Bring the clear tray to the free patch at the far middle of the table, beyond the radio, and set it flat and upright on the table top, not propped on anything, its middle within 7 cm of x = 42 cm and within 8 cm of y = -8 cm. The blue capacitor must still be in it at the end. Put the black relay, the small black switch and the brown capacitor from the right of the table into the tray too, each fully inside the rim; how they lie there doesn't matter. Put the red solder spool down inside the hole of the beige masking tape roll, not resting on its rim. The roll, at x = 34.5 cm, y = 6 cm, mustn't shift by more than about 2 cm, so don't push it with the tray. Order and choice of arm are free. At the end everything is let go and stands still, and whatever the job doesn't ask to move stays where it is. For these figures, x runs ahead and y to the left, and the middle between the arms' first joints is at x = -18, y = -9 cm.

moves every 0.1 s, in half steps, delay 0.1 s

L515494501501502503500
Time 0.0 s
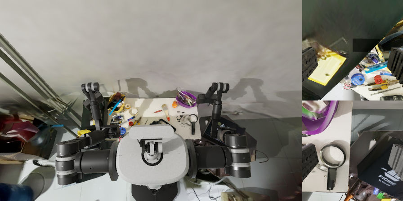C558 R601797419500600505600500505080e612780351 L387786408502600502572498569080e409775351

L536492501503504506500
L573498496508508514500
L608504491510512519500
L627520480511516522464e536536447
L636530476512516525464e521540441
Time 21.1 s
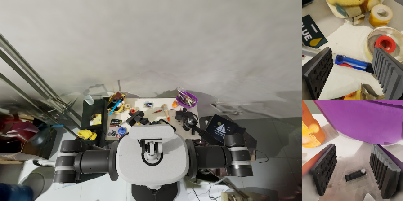C558 R565822422509557582600498490038e634786321 L447814402451574547569500572045e418792321

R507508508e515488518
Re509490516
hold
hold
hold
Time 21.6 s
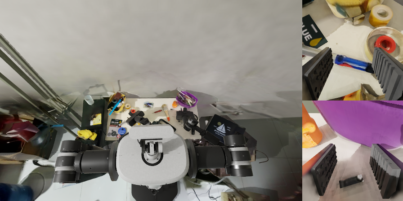C558 R566823423508556583600496494038e638783324 L447814402451574547569500572045e418792321

R499502497493496501500
R498502495488492500500
R502500492478486499500
R501502485464480499500e552444567
R504496489462476499500e555430578
R504494493461476501500
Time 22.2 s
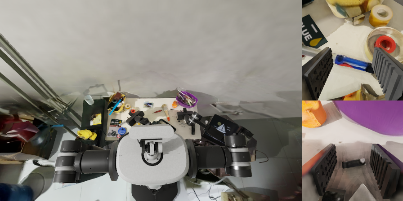C558 R564825418497574567600497507038e644776332 L447814402451574547569500572045e418792321

R507496499472484501500
R506498506484490500500
R503508506493496501500e509476525
R501514510e505484516
R501514510
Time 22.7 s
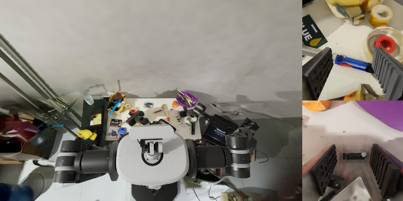C558 R565826418489585551598501519038e650767342 L447814402451574547569500572045e418792321

R500514509
R498508504
hold
R500500500498500499462
R500500500500500500462
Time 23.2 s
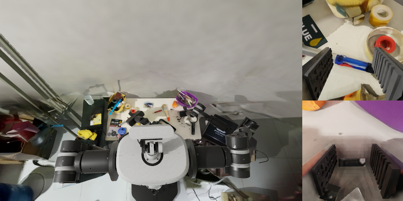C558 R565828419490585551598500519032e650766343 L447814402451574547569500572045e418792321

R500500500500500500475
R501502498498500499475
R500500500501500498475
hold
hold
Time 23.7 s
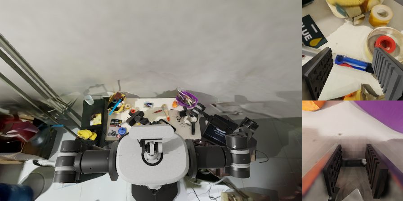C558 R565828419490585552598500519026e650766343 L447814402451574547569500572045e418792321

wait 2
R500486500
R500472500
R486452504
R474438506e486480538
R435460510502504501490e445502547
